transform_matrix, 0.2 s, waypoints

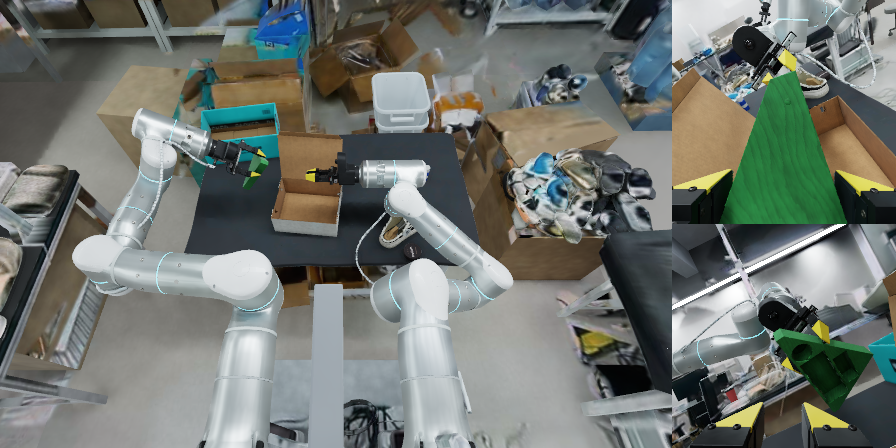R 725 106 259, 1 100 0, 90 0 -44, 26. L 775 293 263, 0 -85 -53, -87 25 -41, 69. Camera -117 -18 1266, 53 2 -85, 0 -100 -2
right matrix: 0.441 0.898 0.006 0.725 -0.006 -0.004 1.000 0.106 0.898 -0.441 0.003 0.259; gripper: 0.026
left matrix: -0.485 -0.874 0.005 0.775 -0.464 0.253 -0.849 0.293 0.741 -0.414 -0.528 0.263; gripper: 0.069

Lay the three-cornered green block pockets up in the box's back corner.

right matrix: 0.445 0.896 0.006 0.725 -0.006 -0.004 1.000 0.106 0.896 -0.445 0.003 0.259
left matrix: -0.322 -0.947 -0.003 0.774 -0.366 0.127 -0.922 0.271 0.873 -0.296 -0.387 0.266; gripper: 0.028
